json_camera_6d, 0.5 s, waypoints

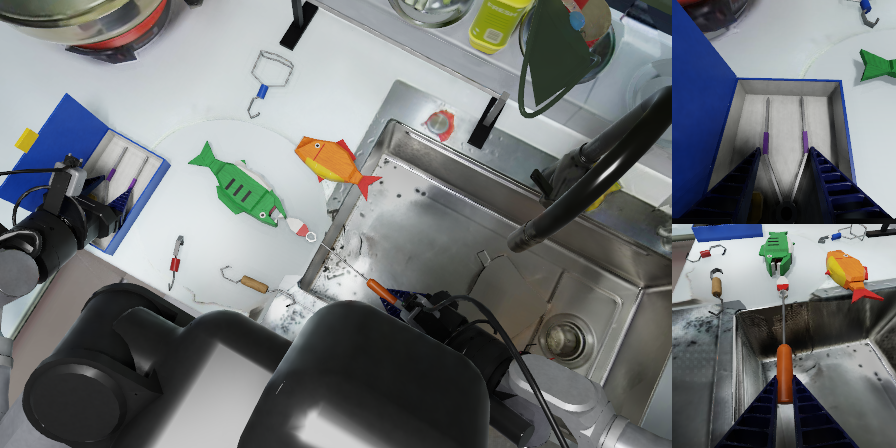R 86 121 972, -65 -43 62, 63 -76 14, 16. L -387 -68 1020, 32 -57 75, 91 42 -6, 52. Camera 1203, 0 -19 -98
{"right": {"position": [0.086, 0.121, 0.972], "rotation": [-0.415, -0.488, -0.768, 0.632, -0.762, 0.143], "gripper": 0.016}, "left": {"position": [-0.387, -0.068, 1.020], "rotation": [0.278, -0.703, -0.654, 0.906, 0.418, -0.065], "gripper": 0.052}}

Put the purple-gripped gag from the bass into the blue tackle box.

{"right": {"position": [0.082, 0.110, 0.968], "rotation": [-0.317, -0.570, -0.758, 0.667, -0.702, 0.250], "gripper": 0.000}, "left": {"position": [-0.387, -0.064, 0.989], "rotation": [0.285, -0.706, -0.648, 0.904, 0.424, -0.065], "gripper": 0.053}}
